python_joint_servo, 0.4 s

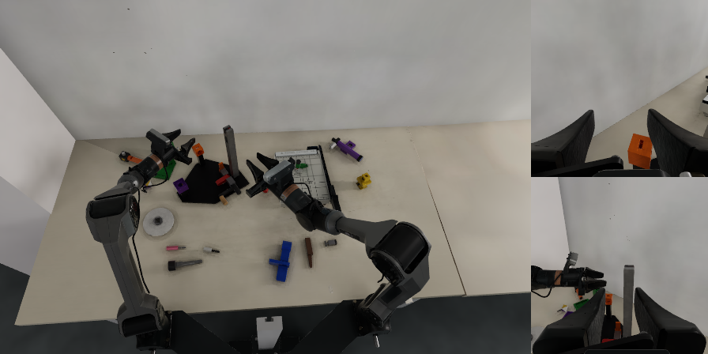R joints 40 94 -46 2 -46 -1, 379 3 261, 79 61 2, 61 -79 -2, 29. L joints 7 128 -78 61 -54 -34, 572 237 143, 80 -58 -16, -60 -80 -9, 55. Camera -130 5 992, 53 -3 -85, -6 -100 0
right.servo_j([0.691, 1.641, -0.810, 0.037, -0.800, -0.017])
right.gripper.move(0.029)
left.servo_j([0.128, 2.235, -1.369, 1.070, -0.938, -0.587])
left.gripper.move(0.055)

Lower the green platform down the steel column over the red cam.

right.servo_j([0.681, 1.587, -0.767, -0.001, -0.818, 0.023])
left.servo_j([0.182, 2.297, -1.352, 0.891, -0.927, -0.494])
left.gripper.move(0.056)
